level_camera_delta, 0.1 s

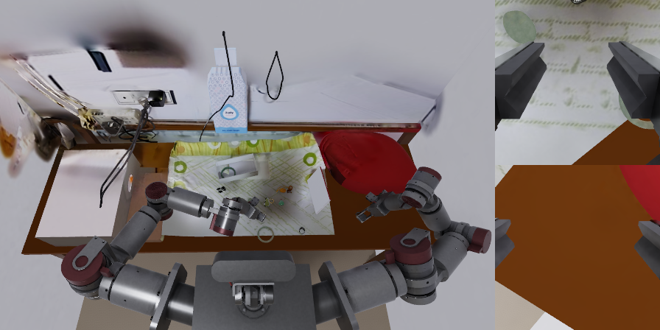R 456 1133 443, -2 95 31, 75 -19 63, 82. L 17 1204 455, 23 93 27, 78 -1 -63, 45. Camera 1280, -1 87 49, 100 2 0

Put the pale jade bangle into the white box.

R502500501 L520503458499514501503
